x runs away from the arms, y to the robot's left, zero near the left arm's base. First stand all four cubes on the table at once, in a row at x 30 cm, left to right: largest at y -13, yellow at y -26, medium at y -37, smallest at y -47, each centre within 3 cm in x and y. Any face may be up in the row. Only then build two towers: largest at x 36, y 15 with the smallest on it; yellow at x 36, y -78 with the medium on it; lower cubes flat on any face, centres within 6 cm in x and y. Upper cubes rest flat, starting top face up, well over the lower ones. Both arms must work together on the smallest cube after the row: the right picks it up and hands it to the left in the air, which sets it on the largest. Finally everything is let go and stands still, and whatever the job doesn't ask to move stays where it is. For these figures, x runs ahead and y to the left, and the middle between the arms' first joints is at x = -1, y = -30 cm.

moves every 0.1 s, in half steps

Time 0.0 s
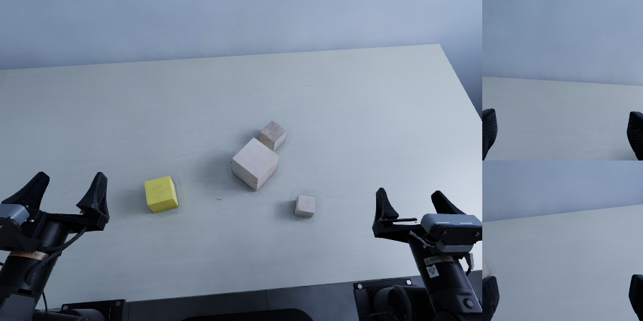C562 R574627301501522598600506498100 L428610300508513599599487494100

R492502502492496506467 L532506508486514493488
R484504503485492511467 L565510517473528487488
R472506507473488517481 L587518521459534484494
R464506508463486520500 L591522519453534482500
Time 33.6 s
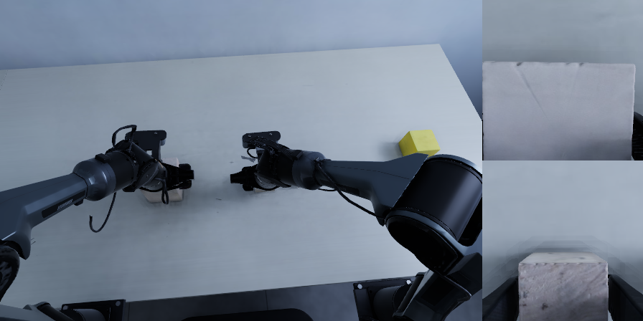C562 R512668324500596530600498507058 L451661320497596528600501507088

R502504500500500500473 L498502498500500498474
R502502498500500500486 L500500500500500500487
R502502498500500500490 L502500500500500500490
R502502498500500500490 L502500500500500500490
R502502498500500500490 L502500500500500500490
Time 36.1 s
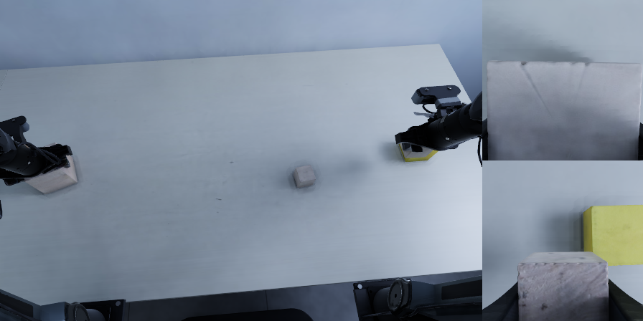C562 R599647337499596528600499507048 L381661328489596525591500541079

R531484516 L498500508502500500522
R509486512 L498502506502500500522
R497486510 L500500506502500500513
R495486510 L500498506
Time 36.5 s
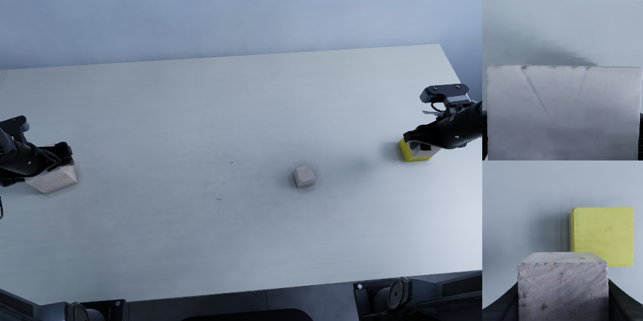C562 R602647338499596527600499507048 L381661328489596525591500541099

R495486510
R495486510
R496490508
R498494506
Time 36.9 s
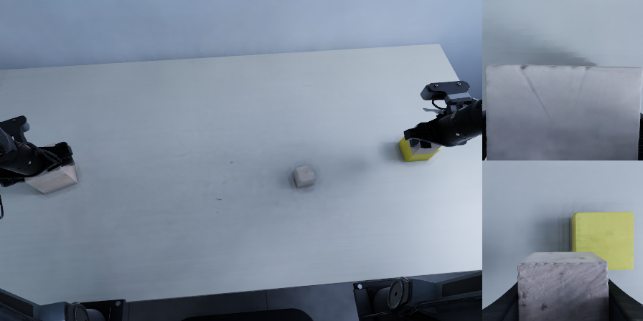C562 R602646339498596528600500508048 L381661328489596525591500542099

R498496502
hold
hold
hold
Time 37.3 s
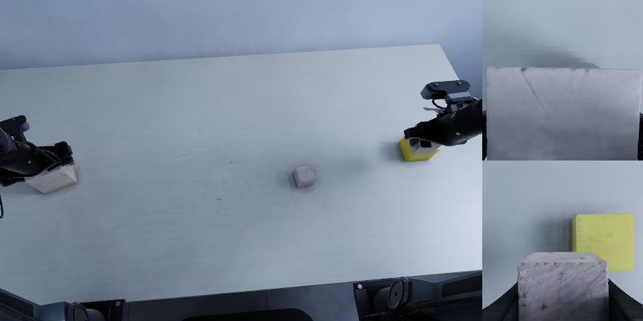C562 R602645339498596528600500508048 L381661329489596526591500542099

hold
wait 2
R519500517 L500478496
R536502532 L502456494
R554514547 L504420492
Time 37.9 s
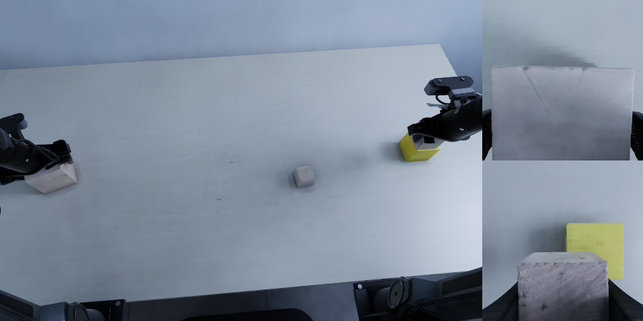C562 R605645343498596529600500508048 L381658328489596525591499541099

R562528549 L505392490
R542536534 L533394476506506504500
R523540517 L564408461508512504500
R510532509 L587448452510516507500
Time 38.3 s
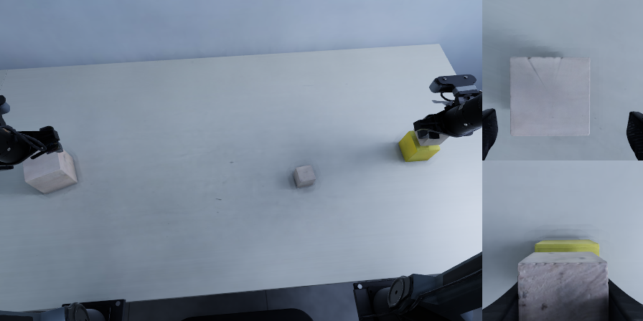C562 R611650347497596527600500508048 L387641326489595531592498538099

R508522506 L597484449510518507500
R506516502 L580506456508514504500
R504516500 L560508469508512504500
R502516498 L533504484508506504500
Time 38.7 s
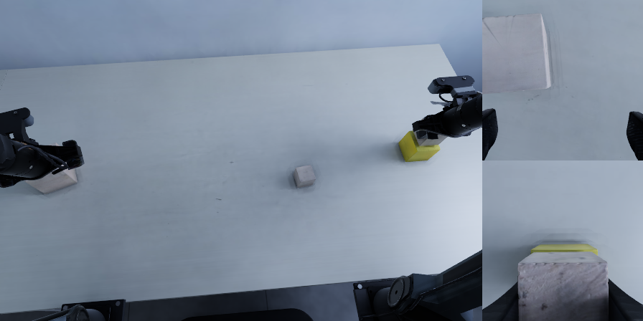C562 R611652348498596528600500509048 L400640319490593535595498531099

R502514498 L514500493504504504500
R502512498500502500524 L504500496
R504512498500502500524
R502512498500502500515
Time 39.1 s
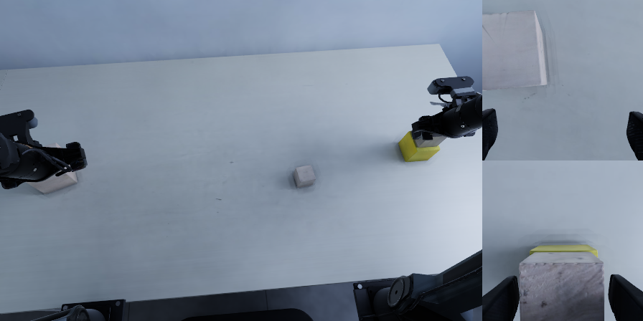C562 R611652348498596529600500508070 L401640319490593536595499531099

R502510498
R500508498
R500504498
hold
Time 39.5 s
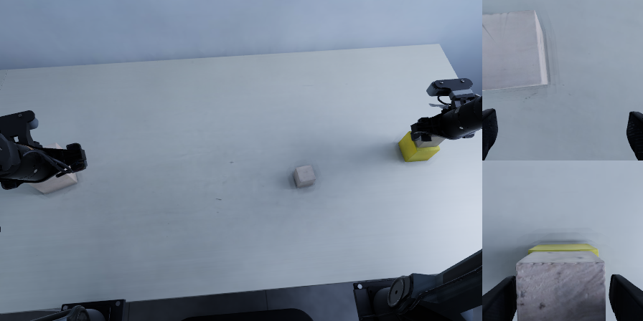C562 R611653348498596529600500508070 L401640319489593536595500530099

hold
hold
hold
R502474500 L495500510506506508469
R502446502 L493498520509514516469
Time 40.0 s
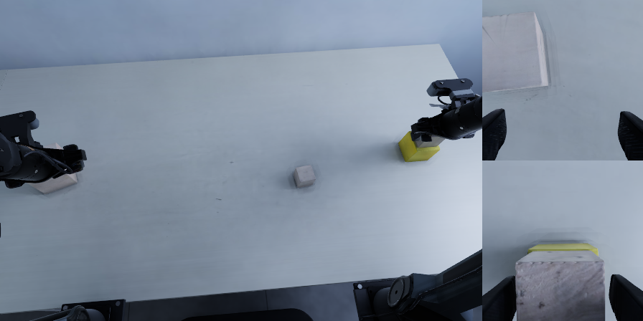C562 R611653348498596528600500508070 L401640319488592538596501528078

R492406502502498502500 L492496538515526525483
R482372503506496502500 L493494550518534533500
R433392517514490505500 L503490558522542537500
R388428532520486509500 L511492563522548537500
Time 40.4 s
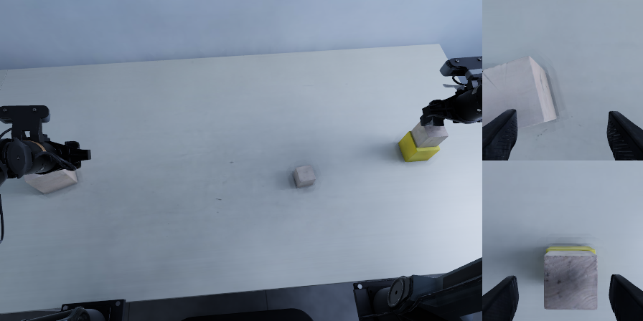C562 R607638350495595532599502511070 L400638327480584551598516511069

R350468540523482513500 L525492561522552535500
R336490540525484515500 L535490560522554535500
R336502528525486517500 L551490557522554533500
R339504520525488517500 L561490553523556529500
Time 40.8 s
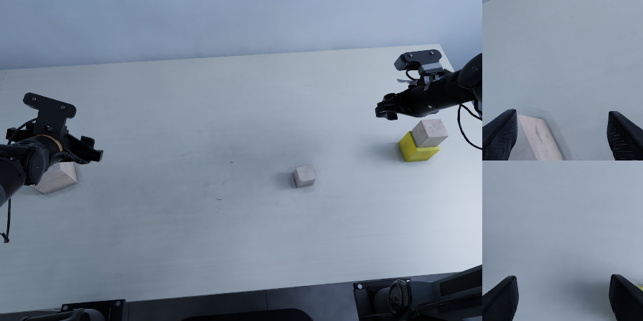C562 R581638355483589542597508521070 L407636336484572568593535485069

R339506506525490517500 L572492546523556525500
R340506496525492517500 L578492540523556523500
R345510478523496517500 L585494530521556517500
R350512462523498517500 L589494523519558515500
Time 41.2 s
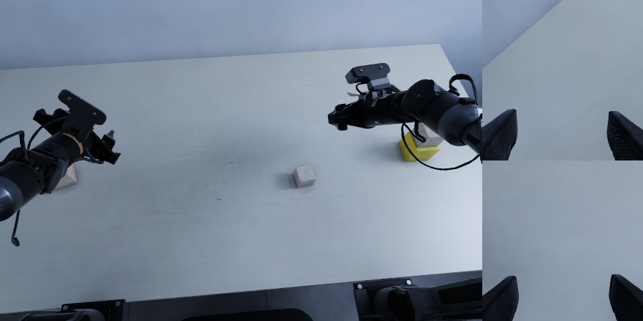C562 R554642353473582550595514528070 L419634343498560580579550464069

R363518441521502515500 L600498511517560513500
R374520425521504513500 L608500504515560511500
R401526405520506509500 L608502494516558509500
R426532390520510505500 L609504486516558509500
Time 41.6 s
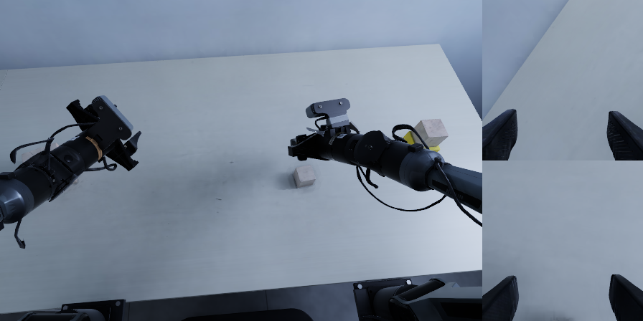C562 R534649338470576558594516529070 L436633343523552582559559446069

R468534384520512497500 L610506474516558507500
R498532384522514493500 L610506466514558505500
R531522403523512487500 L609506454512558503500
R550514420525510485500 L609508446512560501500
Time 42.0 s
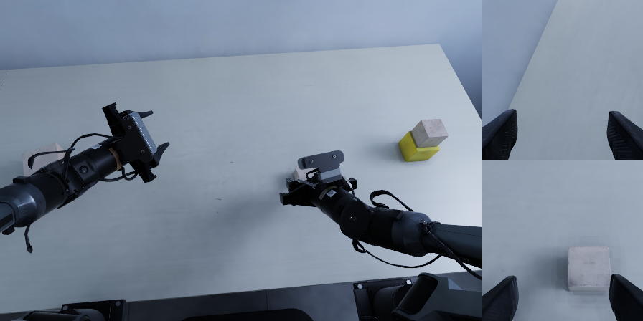C562 R534656318478571567597507524070 L455632337548546574538566435069

R549504444521508487500 L606510433510560499500
R542498460519506489500 L600510425508560496500
R523492481512504495500 L588508422506556496500
R508492494508502498500 L576508426504550496500
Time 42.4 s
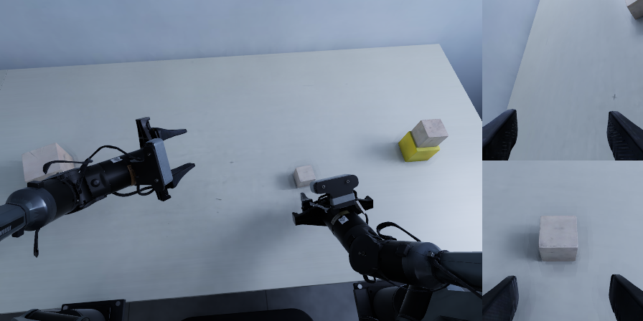C562 R541657312486567573598498520070 L471633325572541557516569430069

R498492500 L557508439502540496500
R494492500 L541508450500530496500
R496494500 L522508471500516498500
R496494500 L511508487498508500500
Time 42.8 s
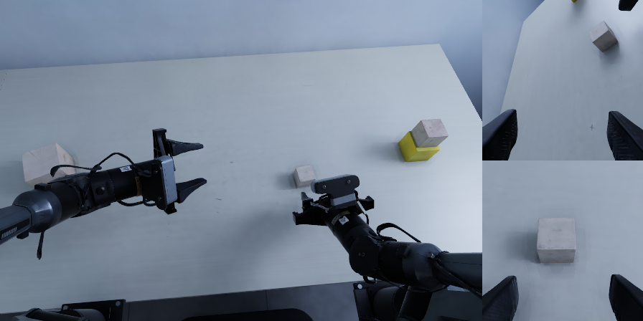C562 R541656312486566574598498520070 L478633318581539545506570429069

R496494500 L502508498
R496496500 L500508500
L500506502
L500504504
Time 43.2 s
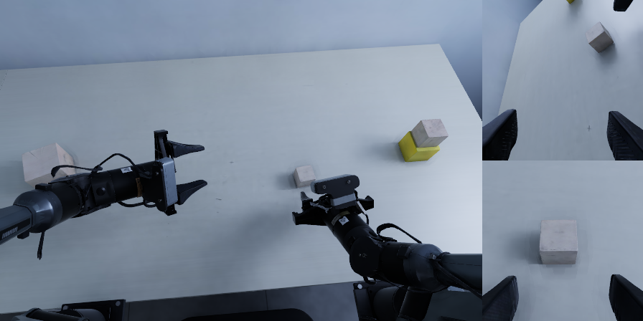C562 R541656312485565574598499521070 L478633317581539544504570429069

L500504504
hold
hold
L500498504
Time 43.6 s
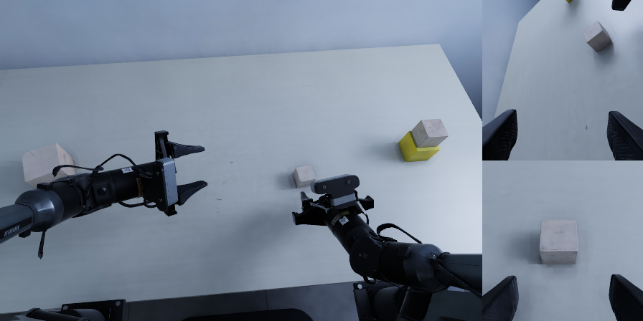C562 R541656312485565574598499521070 L478634317581540543505569428069

L500496504
L500496502
L500498502
L500498502
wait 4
R491512520
R482524537500504500500
R477540557
R476546569
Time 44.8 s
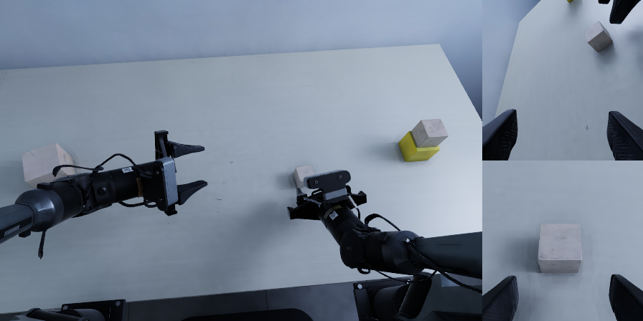C562 R539661317487566574598497520070 L478634317581540543505569428069

R481540559
R484530547
R488518529
R493508518
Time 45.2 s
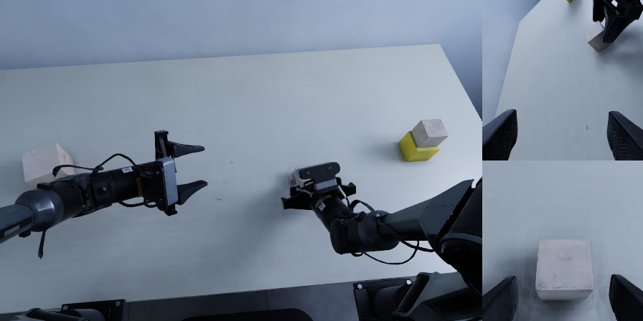C562 R537666323486566574598497521070 L478634317581540543505569428069

R497504510
R500504508
R498504508500502502483
R498504508500502502483
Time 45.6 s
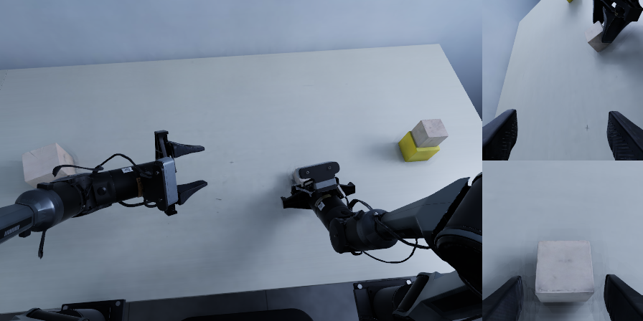C562 R537666324486566574598498520059 L478634317581540543505569428069

R498502506500502502465
R500500504500502502473
R500500502500502502486
R500500502500500500489
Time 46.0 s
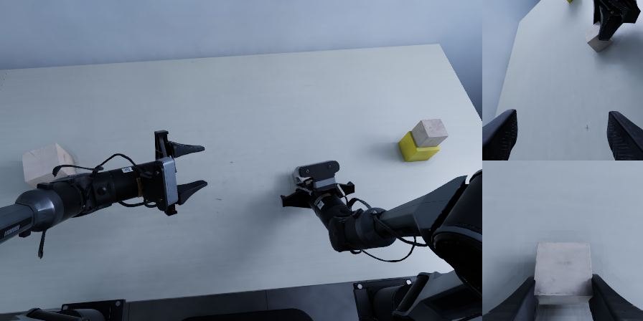C562 R537666325486566574598499519039 L478634317581540543505569428069

R500500500500500500489
R500500500500500500489
hold
R496478500502496498490
R492458500504492496490
R476446499511476491490
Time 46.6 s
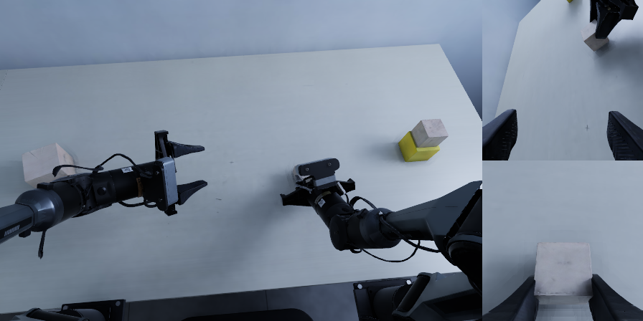C562 R536662325485564575597497522039 L478634317581540543505569428069

R462444496517464487490
R448450495521452481490
R440454493525444479490
R434458493527440477490
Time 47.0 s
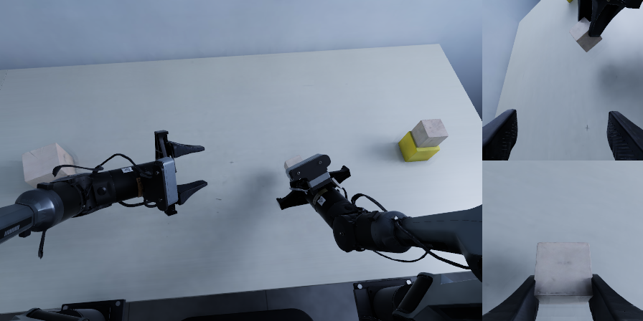C562 R529655325472558576588484544039 L478634317581540543505569428069

R432458493529438477490
R434458495531438478490
R436456497533440480490
R436456497533440480490
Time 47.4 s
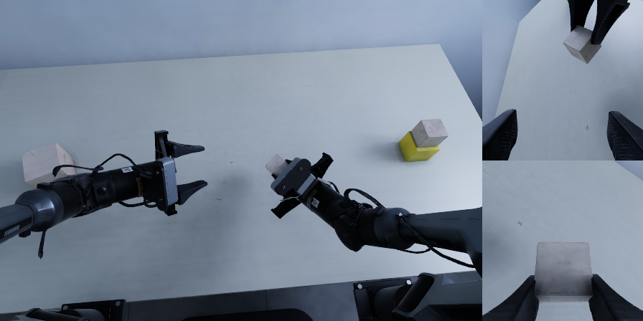C562 R518651324453552571565466568039 L478634317581540543505569428069

R438454497533440482490
R438454497533440480490
R438458495533440480490
R440462493531440478490
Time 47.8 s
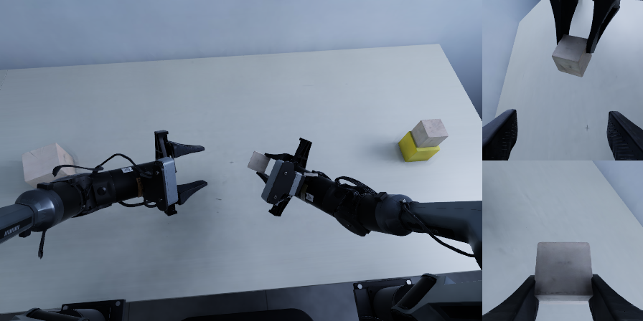C562 R508644324435546560535447578039 L478634317581540543505569428069

R442464493529442477490
R448470491525446479490
R452476494523450479490
R464484494519462483490
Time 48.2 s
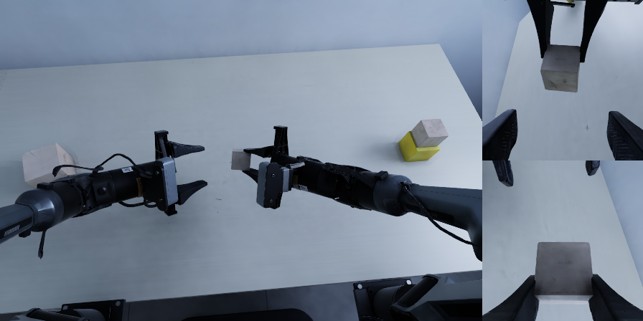C562 R499639323423545544503433574039 L478634317581540543505569428069

R474490497515472487490
R488496499506486492490
R498500502502494496490
hold
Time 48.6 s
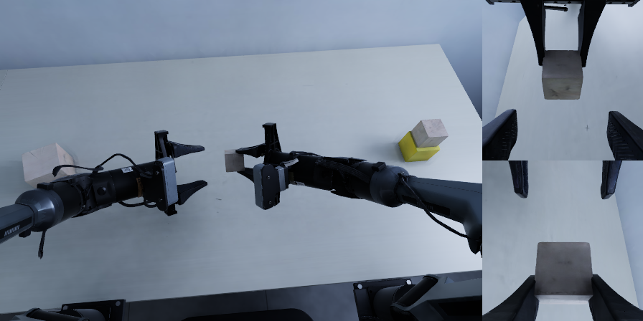C562 R496638323420547538493430571039 L478634317581540543505569428069

R502500504
R500498504
R500498504
hold
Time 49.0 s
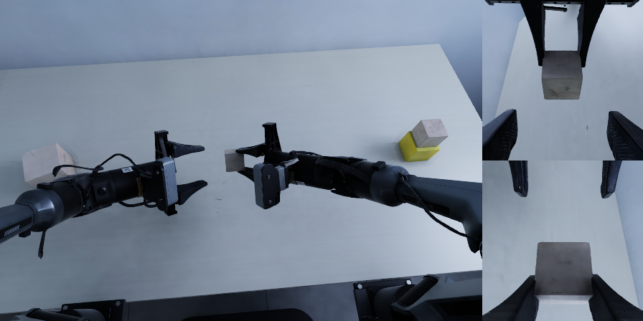C562 R496638323420547538493430571039 L478634317581540543505569428069

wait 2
L522506509
L543512516502498500500
L561522527
L564532535
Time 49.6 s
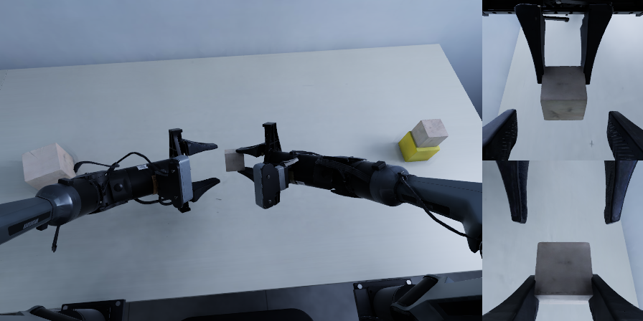C562 R496638323420547538493430571039 L486635320582538543505570429069

L552530535
L537526528
L517518515
L506514506
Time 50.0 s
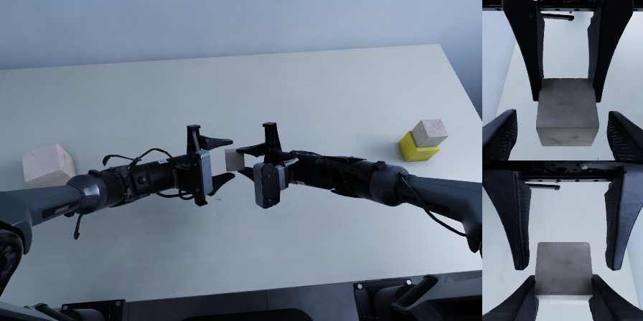C562 R496638323420547539493430571039 L492638324581538544506570429069

L500512504
L500510502
L500510502498498504485
L500510502498498504485
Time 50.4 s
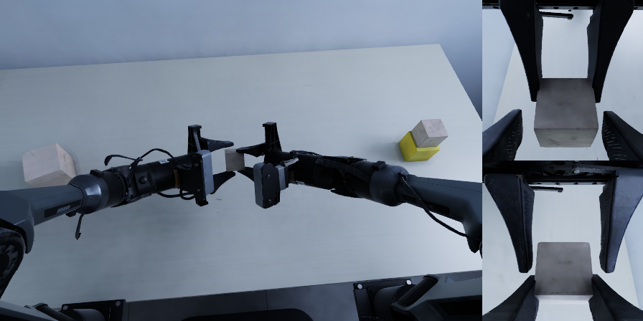C562 R496638323420547539493430571039 L492639324581539544505570429058

L500508502500498502467
L500504502500500500473
L500502500500500500487
L500500500500500500490
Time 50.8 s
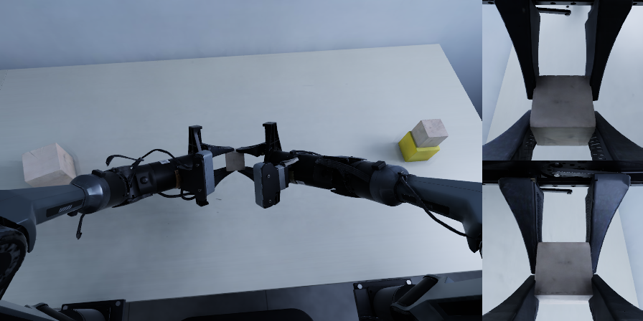C562 R496638323421547539493430571039 L492639324580540545505570429039

L500500500500500500490
L500500500500500500490
R500498498500500500530
R500498498500500500530
R502498496500500500520
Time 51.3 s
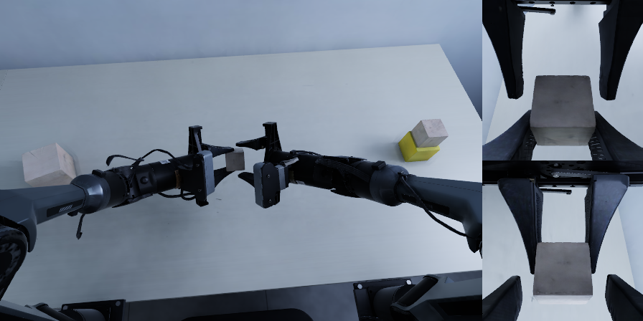C562 R496638323421547539493430571066 L492639324580540545505570429039

R504496496
R525488487 L480494493500496498490
R543478480500502500500 L461488486498494496490
R571480480498518508500 L433488483495480490490
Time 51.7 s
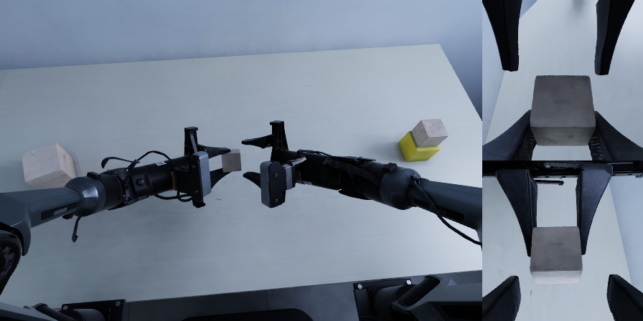C562 R501635322421546541496430571067 L489639323579540547508569428039

R589484483493532516500 L413486485493466482490
R597490491491544524500 L400490491491454476490
R596490499492552530500 L394492499492444470490
R594490505494554532500 L394492503492440468490
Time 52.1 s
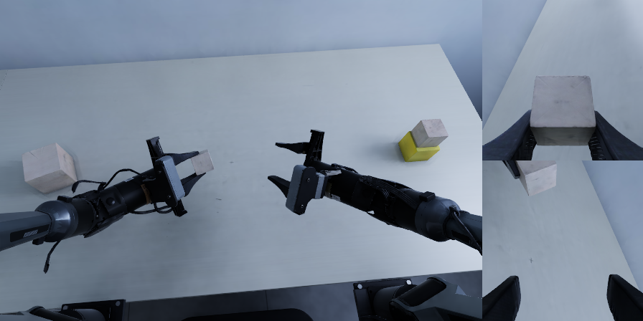C562 R516634321429540557523436573067 L473639322569534564534562429039

R594490509494556532500 L392492504492440468490
R594490511494558532500 L392490504492440470490
R594492509494558532500 L392492504492440470490
R596492509496558530500 L392492502492438468490
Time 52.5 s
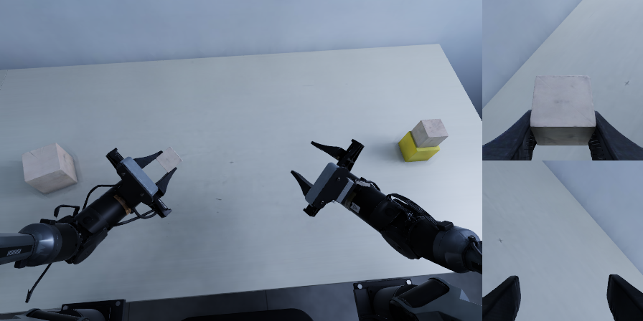C562 R531634322445533577557447563067 L456639323548530582565550443039

R598492509494558530500 L390494502492438468490
R598492509494558530500 L390494500492438468490
R596494507494558530500 L390494500492438468490
R596496505494558530500 L390496498492438468490
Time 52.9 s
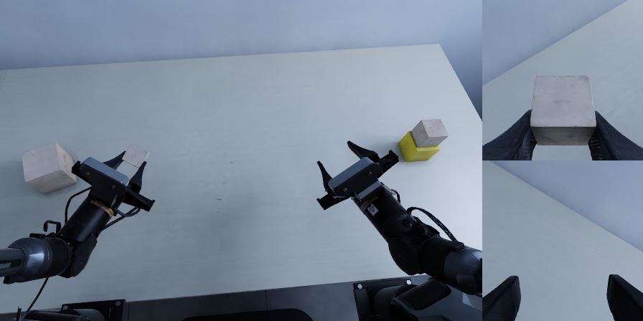C562 R547633325469529591583462541067 L438639324522529593588535468039

R596498503495558528500 L388500498490438469490
R598498503495556528500 L388504496488438469490
R598498503493556528500 L388506494488438469490
R596498503493556528500 L388504494488438469490
